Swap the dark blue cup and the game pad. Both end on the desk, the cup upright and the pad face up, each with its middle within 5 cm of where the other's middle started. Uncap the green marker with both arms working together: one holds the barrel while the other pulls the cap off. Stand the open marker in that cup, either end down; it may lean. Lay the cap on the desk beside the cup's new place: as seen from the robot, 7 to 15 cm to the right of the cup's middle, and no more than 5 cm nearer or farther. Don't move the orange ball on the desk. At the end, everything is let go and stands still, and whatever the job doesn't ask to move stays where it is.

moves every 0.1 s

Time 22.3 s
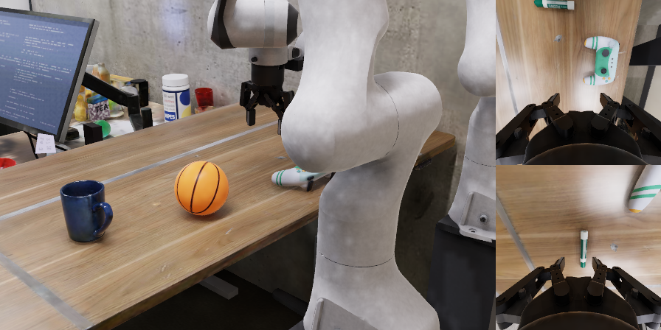C521 R543627650481596519428500431059e594489569 L512609588499600503575502434085e519489484

R515520466503500503500 L438461463497503499500
R517511484 L451467467497503499500
R518505497 L464473471497503498500
R517501502 L483482478497503498500
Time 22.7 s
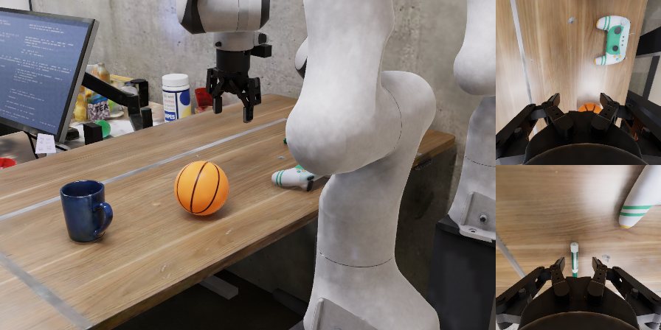C521 R543632642478595521429499430059e595489570 L491600582498600503574503433085e518485476

R515500501 L497489483497503497500
R512500499 L505493487497502497500
R511500498 L508495488497502497500
R510500498 L507495488497502497500
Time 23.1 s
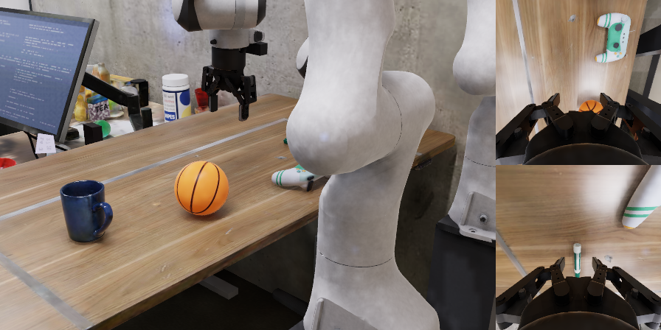C521 R544632642478595521428499430059e596489571 L489599581498600503574503433085e518485476

R508500498 L507495488497502497500
R505499498 L506494490498502498500
R502498499 L504495493
R500497499 L502497495
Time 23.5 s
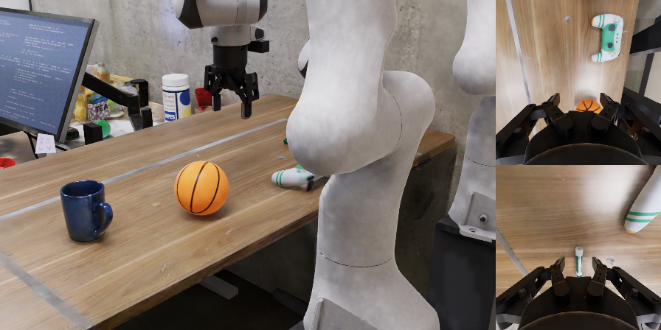C521 R546633642479595522428500431059e596489571 L491598579500600500573500432085e519484475

R500497500 L500500495
R500497499 L499502496
R500498499 L499502498
hold
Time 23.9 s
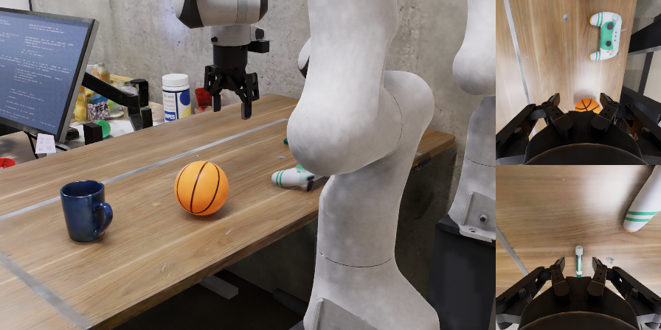C521 R546632642478595522428500431059e596489570 L491597578500600500573499432085e520484474

L500501502
L500500503
L500500503
L499500502
L499500502
L499500502
L499500502
L499500502
L499500502
L499500502
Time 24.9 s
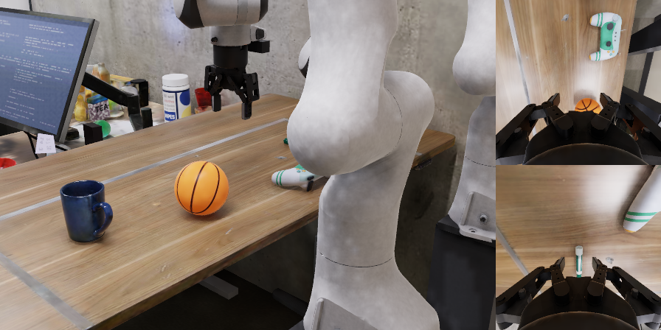C521 R546632642478595522428500431059e596489570 L491597578500600500573500432085e520484474

hold
hold
hold
R499508500500500500484
R498515500500500500484
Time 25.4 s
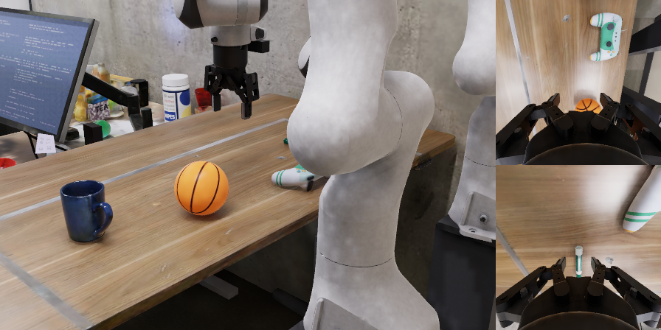C521 R546632641478595522428500431054e596489570 L491597578500600500573500432085e520484474

R499520500500500499488
R500523502
R500520505
R498516508
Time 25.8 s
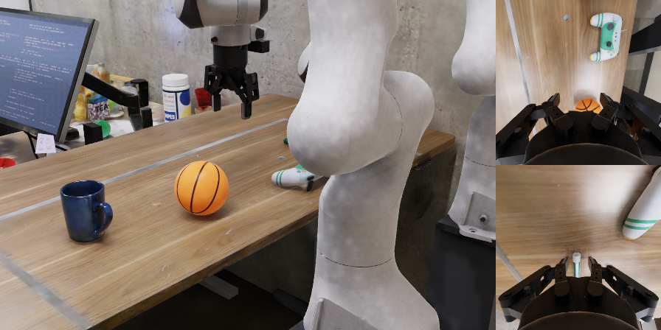C521 R547637639479596520428499431043e595491573 L491597578500600500573500432085e520484474

R497511510
R496507511
R496505510
R496504510
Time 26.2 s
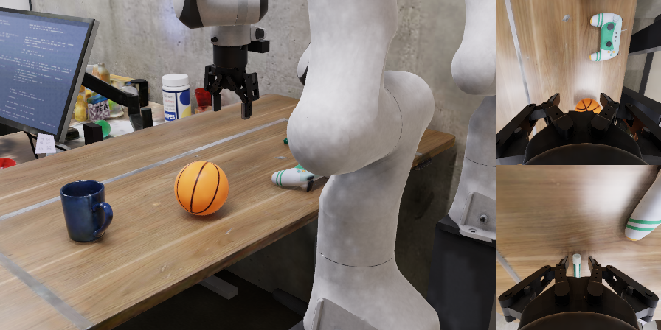C521 R547638639479596520428499431043e595492574 L491597578500600500573500432085e520484474

R497504509
R497504509
R498505507502500501460
R498505505501500501460
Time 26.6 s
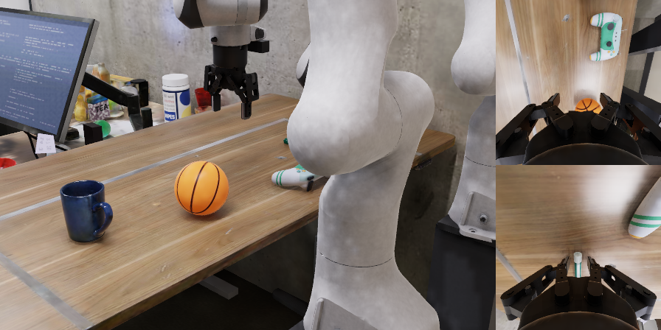C521 R546638641479595522428500431038e594492575 L491597578500600500573500432085e520484474

R499503503501500500462
R500501502500500500472
R499499500500500500482
R500499499500500500484
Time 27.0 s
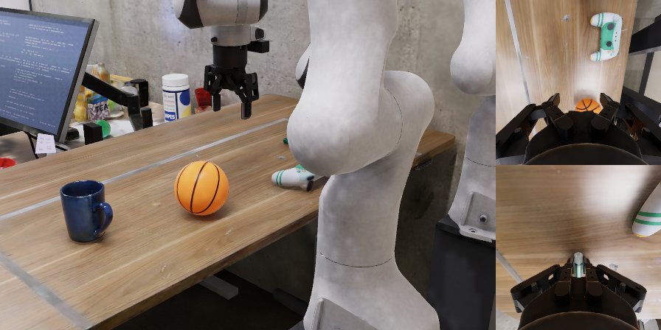C521 R546639642479595522428500431017e594493576 L491597578500600500573500432085e520484474

R500487499500500500484
R500475498500500500484
R492458488498494501490
R484444476495489502490
R473436457492479504490
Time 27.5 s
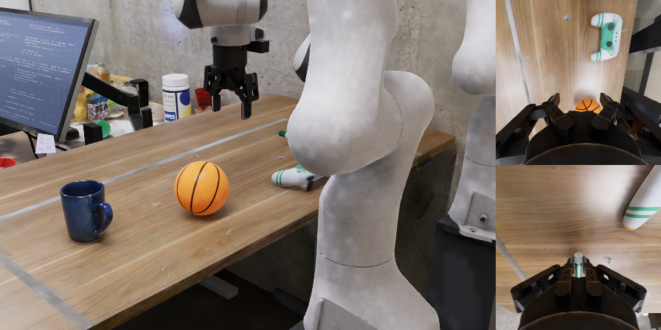C521 R543634642477595521430499428017e595490572 L491597578500600500573500432085e520484474

R467433444490472505490
R466436433489467505490 L495497499502504502465
R465440428488466505490 L490495498505507504465
R466446427487464504490 L479490494511515508468
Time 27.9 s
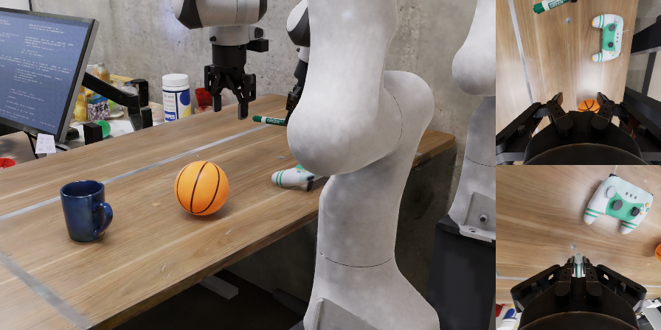C521 R527614624467594501460487409017e603482558 L490597580499600504571503429068e520483473

R465451428486464503490 L469485488516522512477
R462456430486463502490 L459482480520527515487
R458460431486462501490 L455480473522530517500
R459466434486463499490 L461485472521529517500
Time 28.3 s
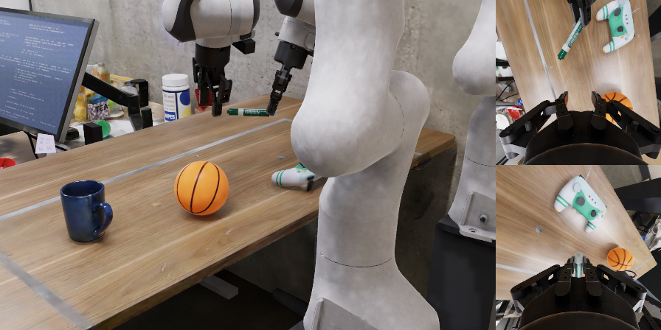C521 R513601604467591476497473404017e605479551 L477592581492596528549528417050e522481468

R462471438487464497490 L468491473519527517500
R472480453490471496490 L489500481512519514500
R480488467492477496490 L506507490507513510500
R493496483495486496490 L519509498503507506500
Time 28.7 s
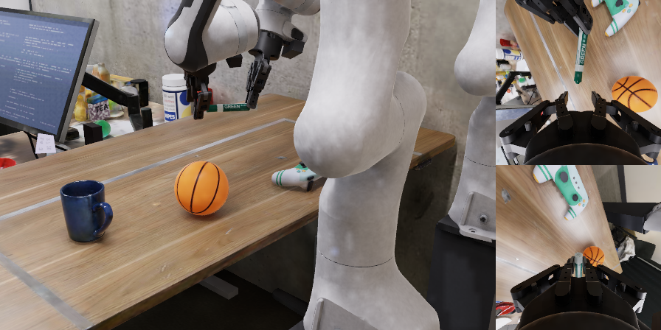C521 R502594589475588460522465409017e602480552 L471592578488590543531544416050e524480465

R502501493496492496490 L524509504501505504500
R507502498498495496490 L524509506500503502500
R510501499499496495490 L522510506
R510499499499497495490 L515509503
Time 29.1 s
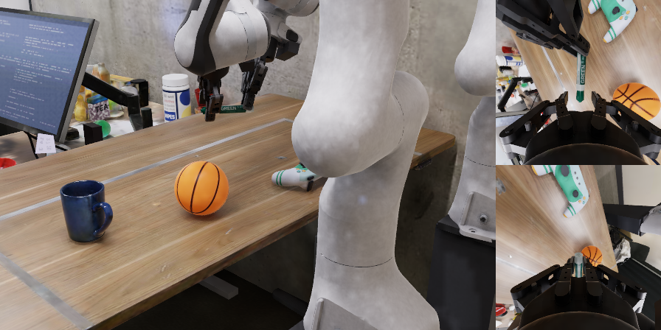C521 R500594588477587457527463411017e600482554 L478594581488589544526546415050e524480467

R511498499499498495490 L509507499
R509498500499499496490 L503504496
R507499501 L501503495
R504499500 L501502495
